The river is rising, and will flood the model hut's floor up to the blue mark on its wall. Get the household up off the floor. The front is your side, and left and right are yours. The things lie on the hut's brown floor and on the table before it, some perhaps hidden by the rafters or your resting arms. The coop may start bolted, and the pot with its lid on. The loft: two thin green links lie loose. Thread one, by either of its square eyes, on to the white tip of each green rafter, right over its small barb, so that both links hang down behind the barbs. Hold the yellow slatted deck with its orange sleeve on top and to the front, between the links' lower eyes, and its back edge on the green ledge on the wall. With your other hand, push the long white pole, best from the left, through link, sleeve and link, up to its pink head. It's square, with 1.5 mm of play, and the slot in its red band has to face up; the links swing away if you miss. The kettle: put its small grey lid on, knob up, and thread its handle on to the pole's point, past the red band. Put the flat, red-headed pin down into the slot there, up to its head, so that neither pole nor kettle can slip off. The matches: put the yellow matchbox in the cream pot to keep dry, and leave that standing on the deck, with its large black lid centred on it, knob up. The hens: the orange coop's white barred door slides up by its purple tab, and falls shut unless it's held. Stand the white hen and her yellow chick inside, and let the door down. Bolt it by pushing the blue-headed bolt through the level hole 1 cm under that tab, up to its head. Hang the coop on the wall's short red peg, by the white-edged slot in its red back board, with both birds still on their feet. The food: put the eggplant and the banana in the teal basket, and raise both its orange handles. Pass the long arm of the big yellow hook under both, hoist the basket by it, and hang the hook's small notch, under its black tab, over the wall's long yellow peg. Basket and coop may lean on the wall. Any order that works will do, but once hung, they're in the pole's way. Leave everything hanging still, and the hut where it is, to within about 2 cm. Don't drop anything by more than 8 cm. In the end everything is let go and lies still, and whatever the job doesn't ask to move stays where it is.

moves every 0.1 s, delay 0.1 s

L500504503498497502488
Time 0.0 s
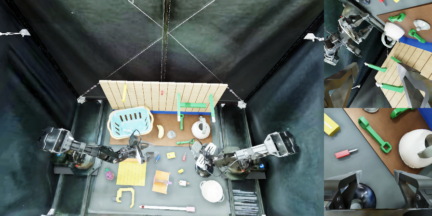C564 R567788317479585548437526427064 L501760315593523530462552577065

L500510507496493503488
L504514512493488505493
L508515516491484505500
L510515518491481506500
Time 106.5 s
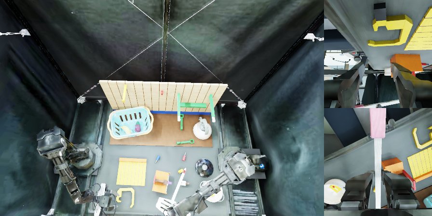C564 R517753242487599500588512454012 L449784248574566492512500599044

R499502500
hold
hold
R499502500499502500490
R497506500499506499490
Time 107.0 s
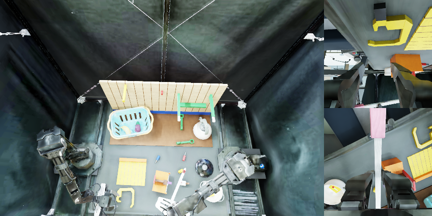C564 R516754242487599500588512454012 L449784248574566492512500599044

R493512500499511499490
R490520501499517498490
R486525501498522498490
R484530502498526497490
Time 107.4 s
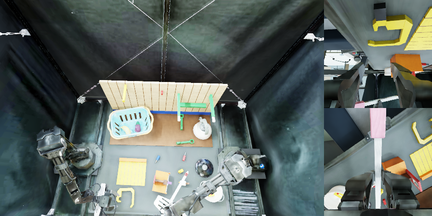C564 R514759242489599500579509440012 L449784248574566492512500599044

R483533502498528497490
R482535503498530497490
R482536503498531497490
R483537504498531497490
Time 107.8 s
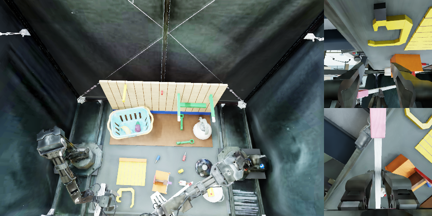C564 R509771243493600501552505415012 L449784248574566492512500599044

R485535504498530497490
R485533504498528498490
R487530505499525498490
R490525504500521498490
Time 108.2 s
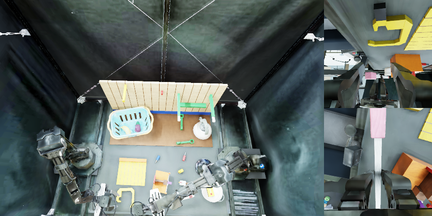C564 R504785244498600501516502401012 L449784248574566492512500599044

R492518503500516499490
R495510502500510500490
R497503501500504501490
hold
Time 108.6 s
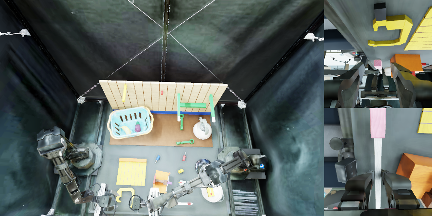C564 R501792245500600501497501400012 L449784248574566492512500599044

R499498501
R500498500
R500498500
R500498501
R500498500
R500498500
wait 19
R500512500
R499536500
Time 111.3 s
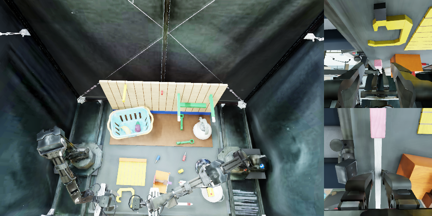C564 R501792245499600501496501400012 L449784248574566492512500599044

R500546499
R501537501
R503524501
R503515501
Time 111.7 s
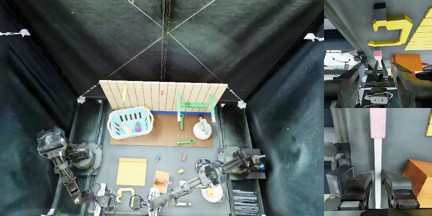C564 R500800245497600500496500400012 L449784248574566492512500599044

R502513501
R503514501
R502514501
R501509501
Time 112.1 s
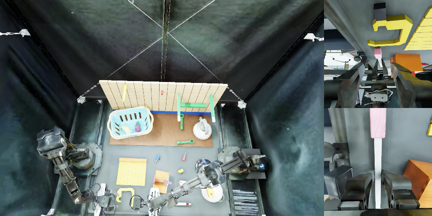C564 R501802245498600501496501400012 L449784248574566492512500599044

R501505500
hold
hold
hold
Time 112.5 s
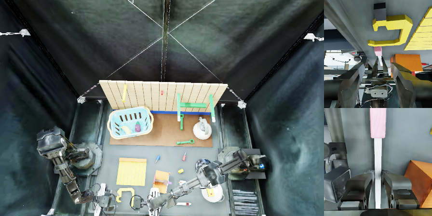C564 R501804245499600501496501400012 L449784248574566492512500599044

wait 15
R500500500500500500516
R501500499500500500516
R501500499500500500512
R500498500
R499497500
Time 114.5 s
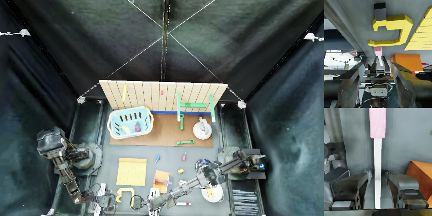C564 R501804245499600501496501400026 L449784248574566492512500599044

R499497500
R500498500
R499491500
R500485499
R499480499
R498476499
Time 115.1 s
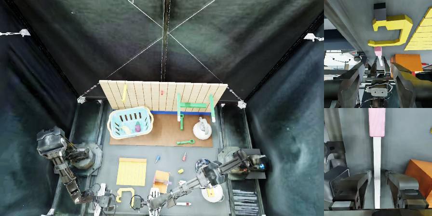C564 R502804246501600502496502400026 L449784248574566492512500599044

R498478498
R497483499
R497487499
R498489498
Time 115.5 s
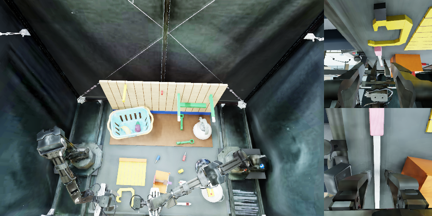C564 R502801246501600502496502400026 L449784248574566492512500599044

R497489498
R498492499
R499495499
R499497500
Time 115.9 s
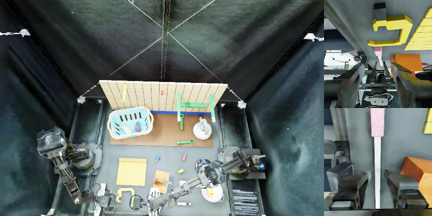C564 R501798245499600502496502400026 L449784248574566492512500599044

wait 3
R501498500
R504492501499497501500
R508482504498493504500
R514474506498489506500
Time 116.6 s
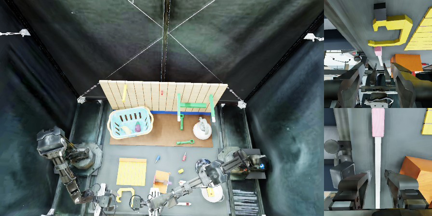C564 R501795246497600501498501400026 L449784248574566492512500599044

R520469510498487508500
R526467513499485510500
R533467516499483511500
R538470517500482511500
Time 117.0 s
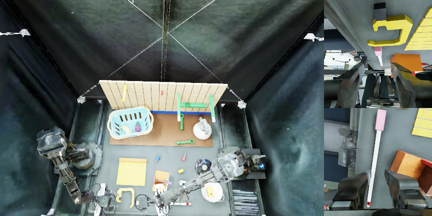C564 R506784248487599497511498401026 L449784248574566492512500599044

R541475518500481511500
R544481519501481511500
R544489518502483510500
R542496516502485509500
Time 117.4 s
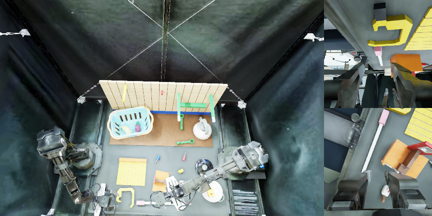C564 R521769256470595491535502406026 L449784248574566492512500599044

R537502513502486507500
R530506510503489505500
R520510507503493502500
R512513502502496499500
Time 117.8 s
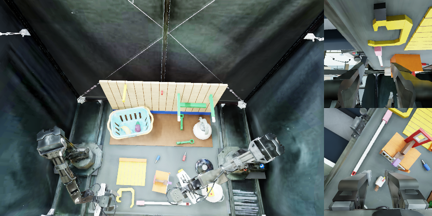C564 R531764261460591487547508412026 L449784248574566492512500599044

R507515499502497497500
R504515499502498497500
R504515499502499497500
R504515499502499496500
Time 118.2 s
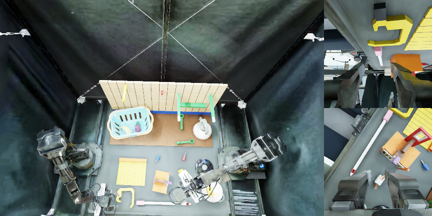C564 R533764262459590487549509413026 L449784248574566492512500599044

R504515498502498496500
R503513498501499497500
R502510499
R501506500
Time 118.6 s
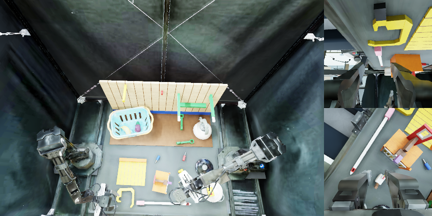C564 R534766262461591487550509414026 L449784248574566492512500599044

R501503500
hold
hold
hold
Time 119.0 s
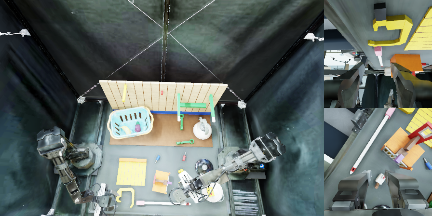C564 R534768262462592487550509414026 L449784248574566492512500599044

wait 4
R499500501501499500500
R498501505502498500500
R495503512503497500500
R493503520504497500500
R490505530506496500500
R489507537508495499500
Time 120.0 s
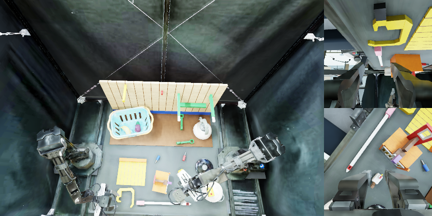C564 R533768265462592489555512418026 L449784248574566492512500599044

R489509542508494499500
R489509546509493498500
R491510550510492498500
R493510554510492497500
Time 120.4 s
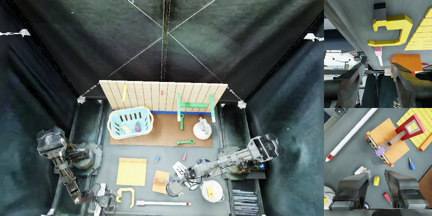C564 R529771278464593495564520426026 L449784248574566492512500599044

R495511557510491497500
R498512561510490496500
R501512561510490495500
R505512562509490494500
